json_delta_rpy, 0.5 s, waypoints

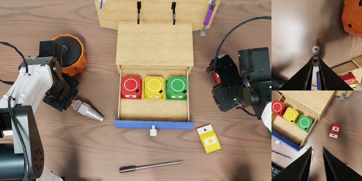R 294 -184 153, 36 22 -91, 49 -87 -2, 27. L 299 257 58, 2 -8 -100, 87 -49 6, 13. Camera 11 34 915, 35 2 -94, 1 -100 -2

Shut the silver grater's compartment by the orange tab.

{"right": {"position": {"x": -0.2, "y": 0.2, "z": 0.3}, "rotation": {"roll": 0.0, "pitch": 0.0, "yaw": -0.1}, "grip": 0.29}, "left": {"position": {"x": -10.1, "y": -7.3, "z": 3.4}, "rotation": {"roll": 20.5, "pitch": -8.9, "yaw": 0.7}, "grip": 0.00}}
